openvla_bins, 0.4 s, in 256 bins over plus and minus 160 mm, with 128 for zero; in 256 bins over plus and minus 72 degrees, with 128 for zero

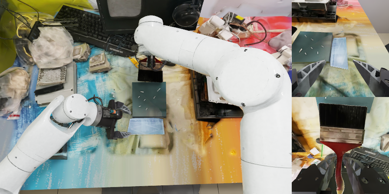R 23 -200 799, 3 -6 100, -100 -1 3, 26. L -71 107 751, 64 27 72, 2 93 -37, 78. Camera 804, 0 -38 -93

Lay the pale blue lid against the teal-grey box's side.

128 128 128 128 128 128 0 127 128 128 128 128 128 255
